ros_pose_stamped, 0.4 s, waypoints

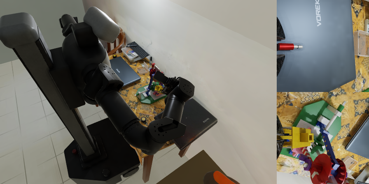R 402 -152 204, 16 62 -77, 78 40 48, 6. L 179 283 41, 71 -2 -71, -2 -100 0, 24. Camera -62 -707 959, 30 60 -74, 89 -45 0
right_pose: {position: {x: 0.4023, y: -0.1521, z: 0.2037}, orientation: {x: -0.435, y: -0.834, z: -0.330, w: 0.079}}
right_gripper: {position: 0.0060}
left_pose: {position: {x: 0.1792, y: 0.2833, z: 0.0415}, orientation: {x: 0.924, y: -0.011, z: 0.383, w: 0.004}}
left_gripper: {position: 0.0242}

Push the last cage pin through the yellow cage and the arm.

right_gripper: {position: 0.0000}
left_pose: {position: {x: 0.1814, y: 0.2834, z: 0.0414}, orientation: {x: 0.923, y: -0.012, z: 0.384, w: 0.004}}
left_gripper: {position: 0.0202}
